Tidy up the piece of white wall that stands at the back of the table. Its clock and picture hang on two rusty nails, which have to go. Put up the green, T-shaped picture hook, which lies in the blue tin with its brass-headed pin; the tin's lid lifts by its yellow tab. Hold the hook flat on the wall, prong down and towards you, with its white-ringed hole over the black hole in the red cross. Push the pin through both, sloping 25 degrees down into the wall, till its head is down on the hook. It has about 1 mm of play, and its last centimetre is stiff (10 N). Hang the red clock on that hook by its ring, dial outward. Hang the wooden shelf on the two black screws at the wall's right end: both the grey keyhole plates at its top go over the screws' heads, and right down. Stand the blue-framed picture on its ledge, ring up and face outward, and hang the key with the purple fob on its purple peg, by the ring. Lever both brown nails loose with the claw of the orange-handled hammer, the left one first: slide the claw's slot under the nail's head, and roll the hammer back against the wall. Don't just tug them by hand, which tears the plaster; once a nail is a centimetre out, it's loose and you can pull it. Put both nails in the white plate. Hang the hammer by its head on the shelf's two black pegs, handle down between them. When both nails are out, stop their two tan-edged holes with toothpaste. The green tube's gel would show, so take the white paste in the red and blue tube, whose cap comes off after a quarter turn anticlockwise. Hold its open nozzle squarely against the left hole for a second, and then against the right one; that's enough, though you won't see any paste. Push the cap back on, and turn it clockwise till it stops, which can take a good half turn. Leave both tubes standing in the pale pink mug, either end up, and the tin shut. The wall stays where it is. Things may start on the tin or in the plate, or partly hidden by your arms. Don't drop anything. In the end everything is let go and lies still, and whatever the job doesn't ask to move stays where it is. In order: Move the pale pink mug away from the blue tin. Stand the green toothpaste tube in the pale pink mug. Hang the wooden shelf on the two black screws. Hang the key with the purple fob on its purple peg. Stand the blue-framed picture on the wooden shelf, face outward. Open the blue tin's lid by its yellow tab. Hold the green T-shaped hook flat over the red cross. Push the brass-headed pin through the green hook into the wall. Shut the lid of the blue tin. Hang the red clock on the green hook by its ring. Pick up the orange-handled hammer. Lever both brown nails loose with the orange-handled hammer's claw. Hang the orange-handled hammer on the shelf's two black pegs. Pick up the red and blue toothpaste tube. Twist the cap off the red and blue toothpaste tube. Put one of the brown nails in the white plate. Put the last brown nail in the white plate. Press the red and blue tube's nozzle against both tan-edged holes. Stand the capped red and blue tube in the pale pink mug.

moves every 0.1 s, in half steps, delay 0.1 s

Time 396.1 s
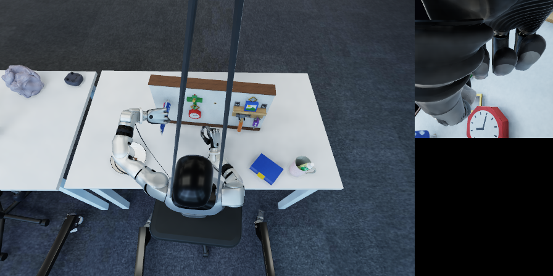C561 R499733389412485544536418544016e535731321 L453711392511587548599494488018e423685333

L500496502
L500496504
L500496502
L500496502
L500496502
L500496502
L500496502
L500496502
L500496502
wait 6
L500496478
L500494452502504500490
L519488428499512492490
L544488416497522484490
L541490439497520486490
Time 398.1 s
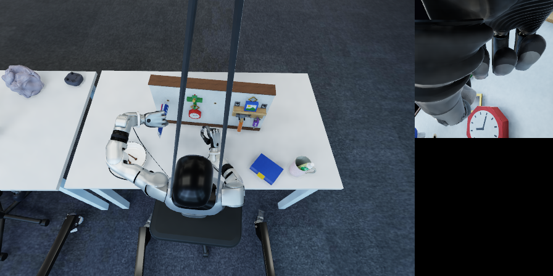C561 R499733389412485544536418544016e535731321 L453708384514584552599493485018e419684327

L552490448497520482490
L563492453496518478490
L564494449494518474490
L573494454494516470490
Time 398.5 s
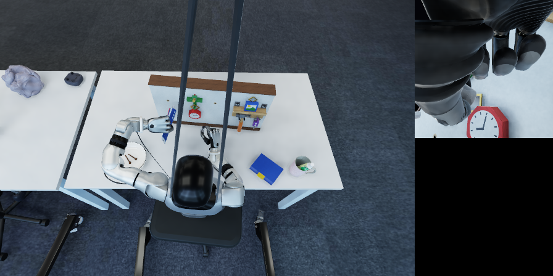C561 R499733389412485544536418544016e535731321 L462705376528581551595483475018e416684323

L577496460494512468490
L575498464494510470490
L580500472492508469490
L585502480489504467490
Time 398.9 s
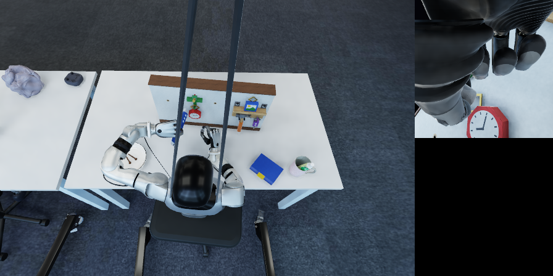C561 R499733389412485544536418544016e535731321 L475703372543575550590468470018e416687323

L573506484488502469490
L571508491488500469490
L574512498485498467490
L566516499486498473490
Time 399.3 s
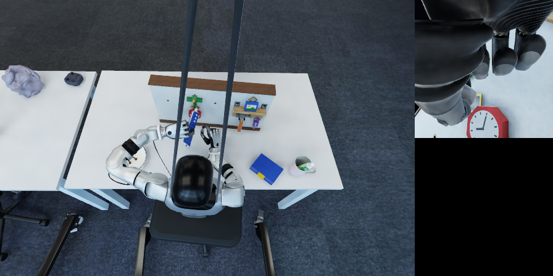C561 R499733389412485544536418544016e535731321 L488703372557567548582450472018e419694328

L563520509484494473490
L565524517482492473490
L559526514484496477490
L546528521487494483490e540554521
